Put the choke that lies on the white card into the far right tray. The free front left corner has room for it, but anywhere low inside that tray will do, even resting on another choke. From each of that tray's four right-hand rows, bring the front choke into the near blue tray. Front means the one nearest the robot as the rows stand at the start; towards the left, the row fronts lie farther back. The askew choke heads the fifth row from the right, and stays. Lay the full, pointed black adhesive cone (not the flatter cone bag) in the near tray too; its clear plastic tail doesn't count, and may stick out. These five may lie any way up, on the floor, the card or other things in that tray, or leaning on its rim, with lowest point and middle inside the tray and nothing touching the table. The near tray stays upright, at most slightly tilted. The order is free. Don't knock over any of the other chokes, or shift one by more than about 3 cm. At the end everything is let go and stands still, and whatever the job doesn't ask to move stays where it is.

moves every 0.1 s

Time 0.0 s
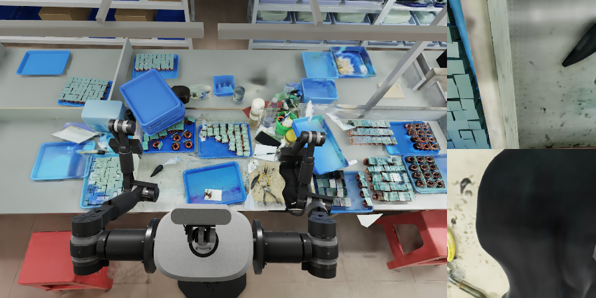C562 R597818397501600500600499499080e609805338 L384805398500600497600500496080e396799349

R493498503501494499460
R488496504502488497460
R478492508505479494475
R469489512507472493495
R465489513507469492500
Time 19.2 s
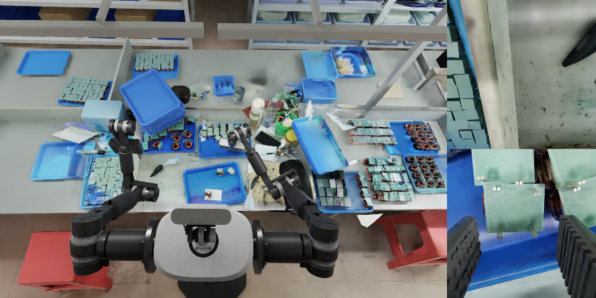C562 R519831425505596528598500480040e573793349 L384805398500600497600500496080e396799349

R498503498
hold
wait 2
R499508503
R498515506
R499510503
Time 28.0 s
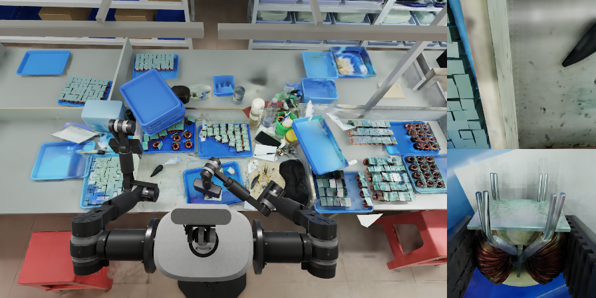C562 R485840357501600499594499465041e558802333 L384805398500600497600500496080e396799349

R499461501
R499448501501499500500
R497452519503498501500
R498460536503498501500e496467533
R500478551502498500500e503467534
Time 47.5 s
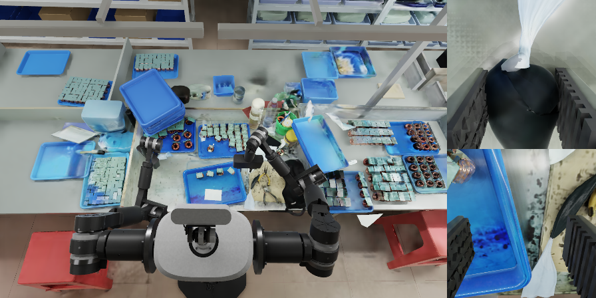C562 R536814384499600500600501499047e602788354 L399842405490599504573510433031e406813328

L500500500500500500495
L502493494500500500495
L503485489500500500505
L513476490500502499500e495498505
L523469492500503499500e496494512
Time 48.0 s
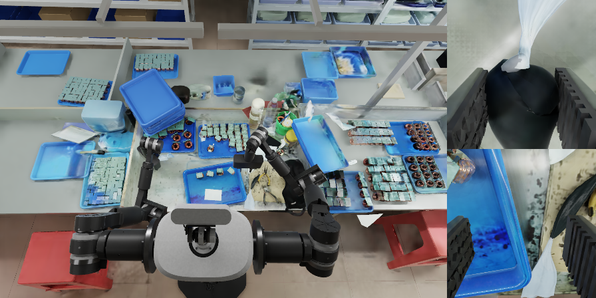C562 R536814384499600500600501499047e602788354 L403835400491600503573509432031e407813328

L534470488499504500500
L547472483499505499500
L555485477499506498500
L558496473499506498500e516503489
L558501470498505498500e512504488
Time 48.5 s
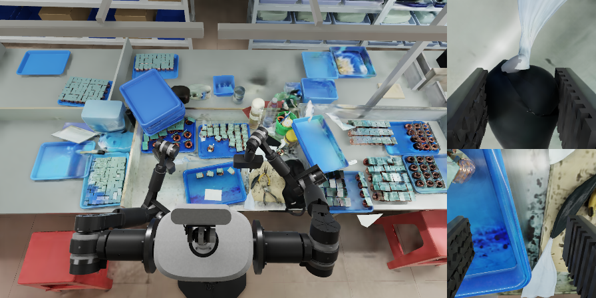C562 R536814384499600500600501499047e602788354 L428825389493600501567506426031e417811328

L554501471498506499500
L556501471498505499500
L557501470498505499500e514500492
L557500470498506499500e505500499
L553500472499505499500
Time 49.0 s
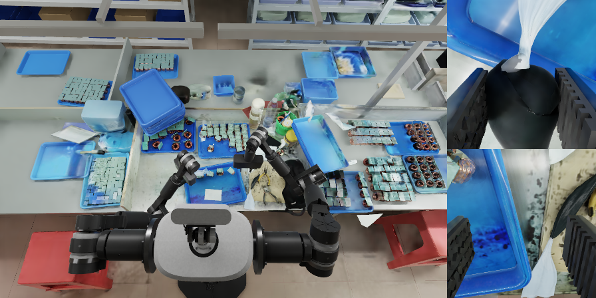C562 R536814384499600500600501499047e602788354 L458825373495600499561502421031e425811324

L554500471499506499500
L554500471499506499500e503492513
L539517480499504500500e495499507
L522534489500503500500
L508531494
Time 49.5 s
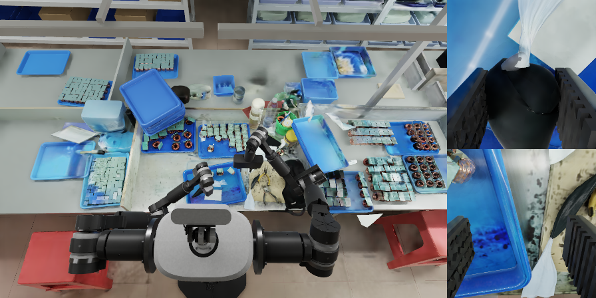C562 R536814384499600500600501499047e602788354 L479834362497600497555499417031e424811325

L500523497
L499517499
L498512499e489502505
L499506499e491500506
L498502501
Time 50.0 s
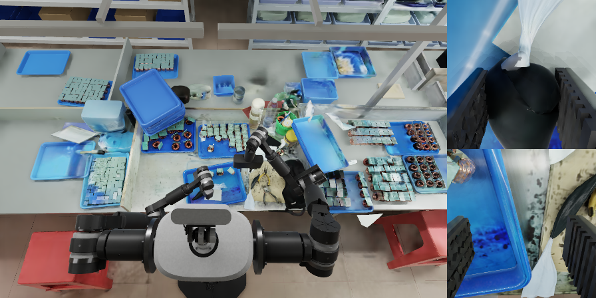C562 R536814384499600500600501499047e602788354 L479841361496600497555499417031e420813324

hold
hold
L500500501500500500525
L500500501500500500525
L500500500500500501512
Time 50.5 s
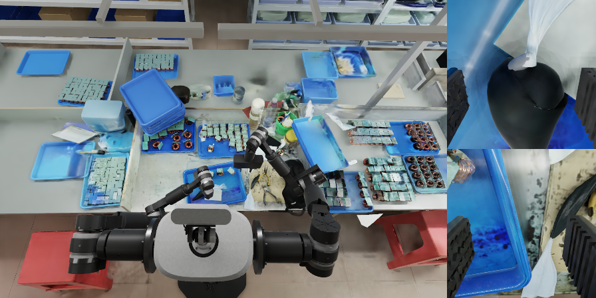C562 R536814384499600500600501499047e602788354 L479841362496600497555499417056e420813325

hold
hold
hold
L500488500
L500476500
L496461506501500498500
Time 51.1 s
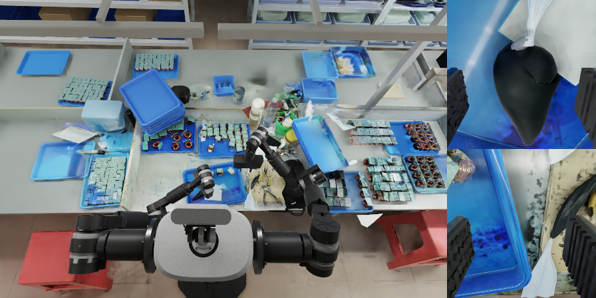C562 R536814384499600500600501499047e602788354 L478834362495600496555500417056e422811327

L491450511502500497500
L477461522502500497500e489487527
L466476532502500497500e471490530
L468486529
L478491520502499499500
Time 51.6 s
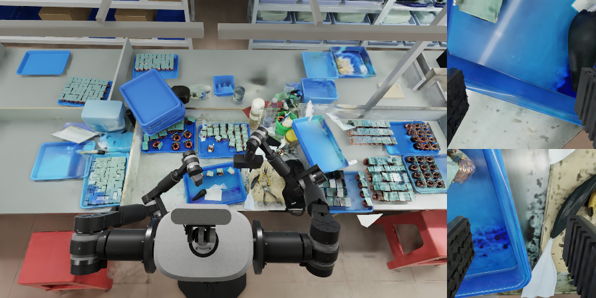C562 R536814384499600500600501499047e602788354 L466819373499600499555499417056e417806337

L489496510
L497499503e493498505
Le495498504
hold
hold
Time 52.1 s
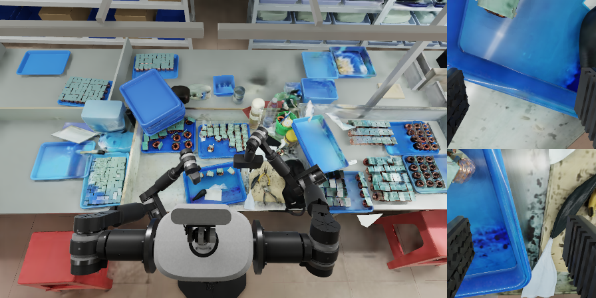C562 R536814384499600500600501499047e602788354 L464819374500600499555500417056e414805339

hold
hold
hold
hold
hold
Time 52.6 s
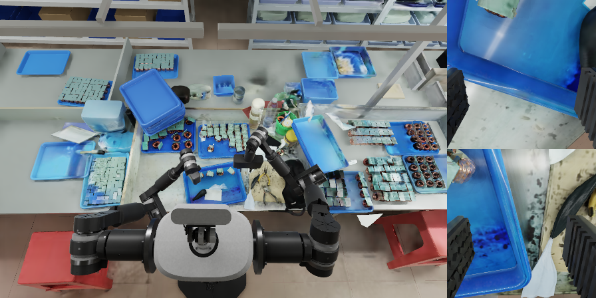C562 R536814384499600500600501499047e602788354 L464819374500600499555500417056e414805339

hold
hold
hold
hold
hold
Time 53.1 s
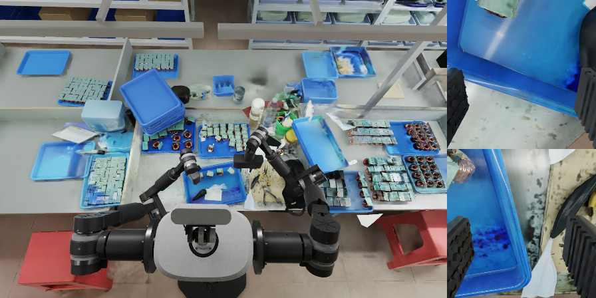C562 R536814384499600500600501499047e602788354 L464819374500600499555500417056e414805339

done
